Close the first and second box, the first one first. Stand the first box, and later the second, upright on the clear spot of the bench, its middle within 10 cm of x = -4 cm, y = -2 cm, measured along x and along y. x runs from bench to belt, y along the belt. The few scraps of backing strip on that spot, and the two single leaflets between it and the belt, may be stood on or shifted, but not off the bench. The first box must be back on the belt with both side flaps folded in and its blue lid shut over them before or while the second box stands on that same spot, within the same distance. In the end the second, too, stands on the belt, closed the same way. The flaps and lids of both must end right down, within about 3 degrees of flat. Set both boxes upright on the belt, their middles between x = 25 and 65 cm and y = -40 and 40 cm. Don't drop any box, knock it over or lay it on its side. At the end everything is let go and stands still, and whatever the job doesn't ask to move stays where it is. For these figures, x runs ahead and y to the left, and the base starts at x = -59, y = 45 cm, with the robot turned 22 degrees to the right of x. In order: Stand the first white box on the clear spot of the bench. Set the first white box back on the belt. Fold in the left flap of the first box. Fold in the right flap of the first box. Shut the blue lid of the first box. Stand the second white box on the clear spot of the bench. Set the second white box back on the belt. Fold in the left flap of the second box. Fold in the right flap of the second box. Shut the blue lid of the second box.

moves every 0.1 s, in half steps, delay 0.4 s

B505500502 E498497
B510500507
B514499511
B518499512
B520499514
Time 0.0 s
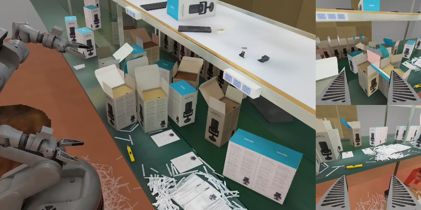C535 R408739488590542510511501401119e250679492 L395671632593535508506507400119e259687643 E500530

B521499515
B522498515
B522498514
B522498514
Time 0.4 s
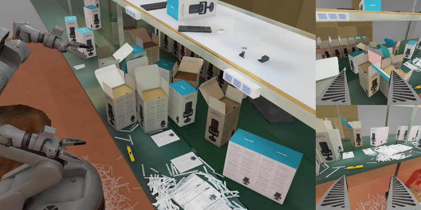C535 R412739490590542512513501401119e253679491 L396671634593535510508507401119e260687643 E500530

B522498514
B522498515
B522498515
B522498515
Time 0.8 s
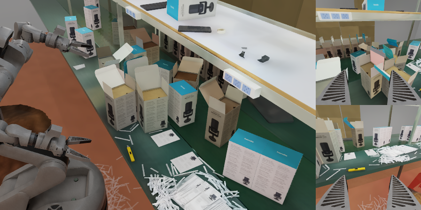C535 R419739493590542514515501401119e260679490 L399671637593535513511507401119e262687641 E500530

B522498514
B521498514
B521498514
B521498514
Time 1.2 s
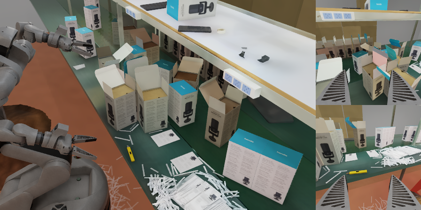C535 R425739496589542517518501402119e266679488 L401671639592535515514507401119e264687640 E500530

B522498515
B522498515
B522498515
B522498514
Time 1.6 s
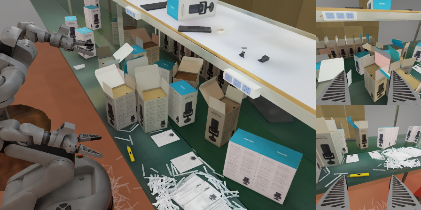C535 R432739500589542520521501402119e273679487 L403671642592535518517507402119e267687639 E500530

B522499514
B522499514
B522499515
B522500515
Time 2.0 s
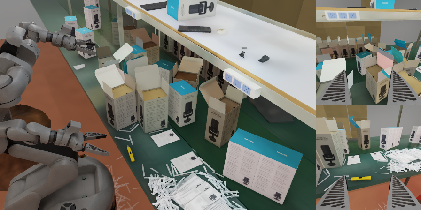C535 R438739503588542522524501403119e280679486 L405671644591535521520507402119e269687637 E500530

B522500514
B522500514
B522500514
B522500514
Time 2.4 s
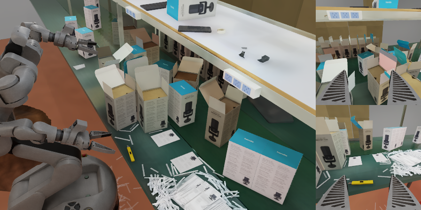C535 R444739507587542525527501404119e287679485 L407671647591535523522507403119e271687636 E500530

B522500515
B522500515
B521500514
B521500514
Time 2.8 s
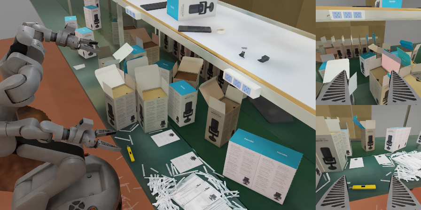C535 R450739510587542527530501404119e293679484 L410671650590535526525507403119e274687635 E500530

B521499514
B522499515
B522499515
B522500514
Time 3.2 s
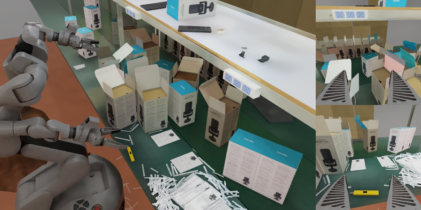C535 R456739515586542530532501405119e300679484 L411671653589535529528507404119e276687633 E500530

B522500514
B522500514
B522500514
B522500515
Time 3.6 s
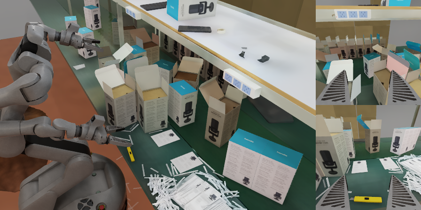C535 R462739519585542532535501406119e307679483 L413671655588535531531507405119e278687632 E500530

B522500515
B522500515
B522499514
B522499514
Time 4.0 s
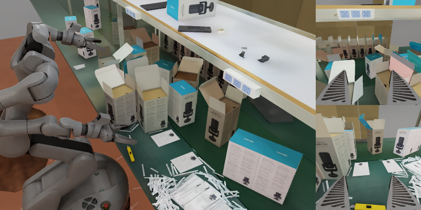C535 R467739523584542535538501407119e313679483 L415671658587535534533507406119e281687632 E500530

B522499514
B522499514
B522500515
B522500515
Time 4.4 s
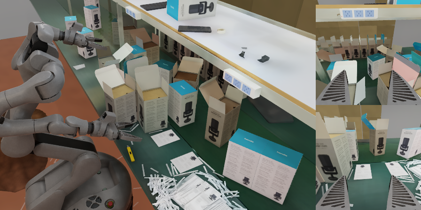C535 R473739528583542537540501409119e320679484 L416671661586535536536507407119e283687631 E500530

B522500514
B522500514
B522499514
B522499514
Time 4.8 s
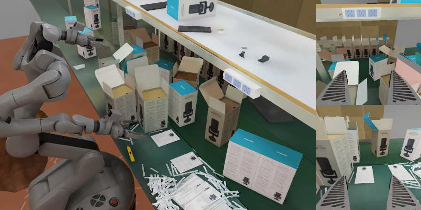C535 R479739533582542540543501410119e328679484 L418671665585535539539507408119e286687630 E500530

B517499510
B512500506
B508500503
hold
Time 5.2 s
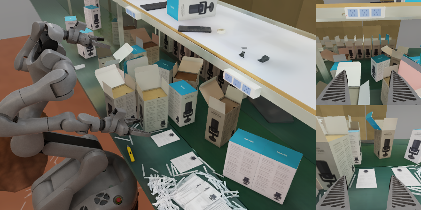C535 R483739537581542542546501411119e333679484 L419671668584535541542507409119e288687629 E500530

hold
hold
hold
hold
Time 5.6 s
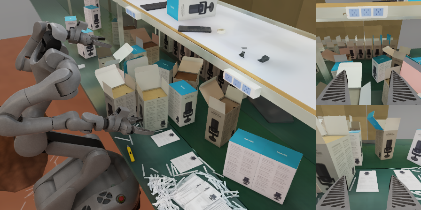C535 R486739539580542542546501411119e337679484 L421671669584535542542507410119e290687629 E500530

R525496499493488496500
R548490498487476491500
R564484506484472487495
R568488508484470487495
R569488506485468485495
R569490506486468484500
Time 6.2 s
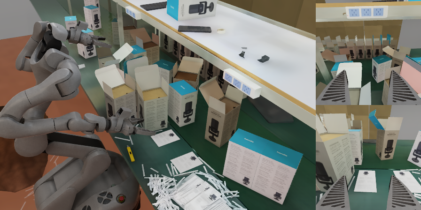C535 R491739538578542547554495416119e343686481 L421671669584535542542507410119e290687629 E500530

R570490505484468483500
R571484506484468483500
R571482506487468482494
R572482504487468482494
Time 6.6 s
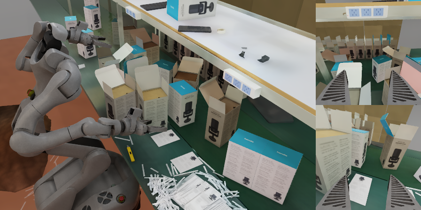C535 R504737538570542558569480431111e361701470 L421671669584535542542507410119e290687629 E500530

R573480502486468479495
R573478502486468479500
R572478499486470479495
R575474498487472477500
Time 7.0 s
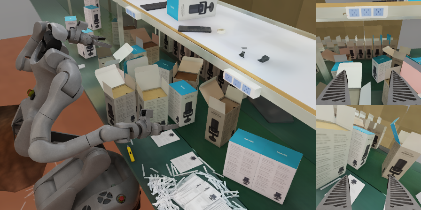C535 R518735539560542568580465451105e383707461 L421671669584535542542507410119e290687629 E500530

R572472499487472477495
R571470498487472477500
R572466497485472477494
R572460497486474475500
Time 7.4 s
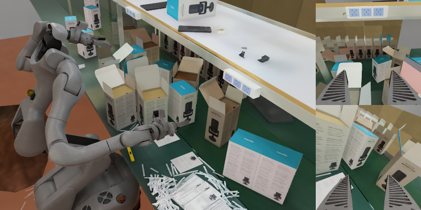C535 R532732539550541576583450473099e405708457 L421671669584535542542507410119e290687629 E500530

R570454496486476475494
R569450493484478474500
R572440492483480473492
R572434492481480472494
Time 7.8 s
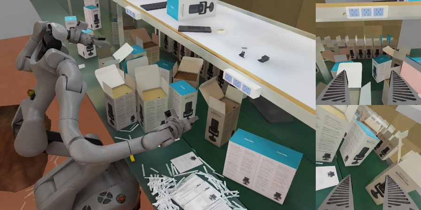C535 R545727539540542582578437495091e426704458 L421671669584535542542507410119e290687629 E500530

R566424489476486472490e573432502
R563412488473492470493e555428490
R551406488469496473489
R544396489467500476492
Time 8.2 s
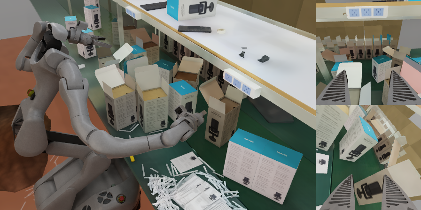C535 R557720539533547582566426515080e444696460 L421671669584535542542507410119e290687629 E500530

R536412492469500482490
R531430492474498484494
R522450491486500488500e525478513
R513468496497500494500e512500511
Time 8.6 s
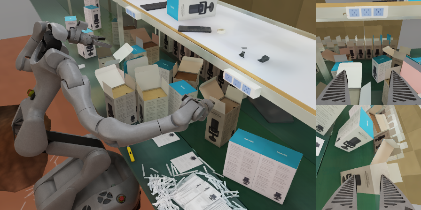C535 R567701537540557572551421533064e455684460 L421671669584535542542507410119e290687629 E500530

R503496504
R503496499
hold
hold
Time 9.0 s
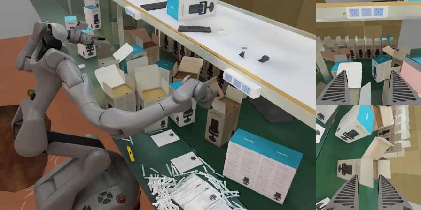C535 R571693536543562565546422543057e460676460 L421671669584535542543507410119e290687629 E500530

hold
R508508515
R518516530
R530518538
